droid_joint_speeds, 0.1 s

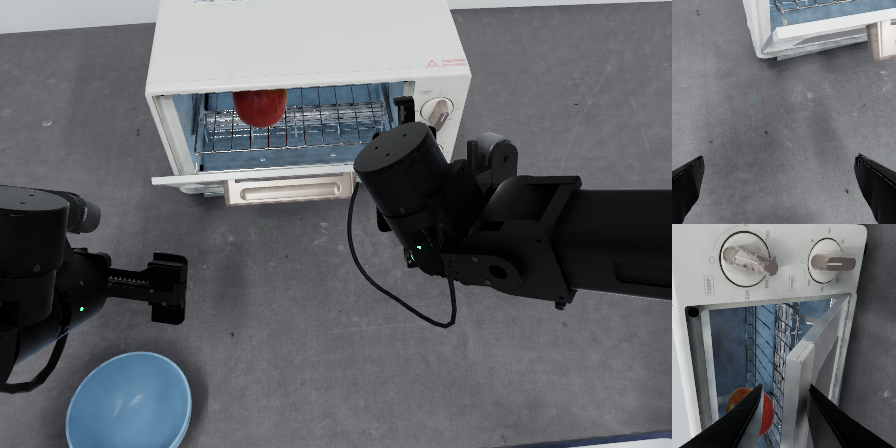R joints 51 88 54 -4 41 116, 351 -62 156, 87 4 -49, -49 -4 -87, 26. L joints -25 49 38 -33 -8 -6, 259 210 148, 69 -18 -70, -25 -97 0, 91. Camera -38 38 605, 57 -6 -82, -11 -99 0

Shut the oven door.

[0.07, -0.05, -0.39, 0.71, 0.15, -0.20, 0.34, 0.00, 0.00, 0.00, 0.00, 0.00, 0.00, 0.00]
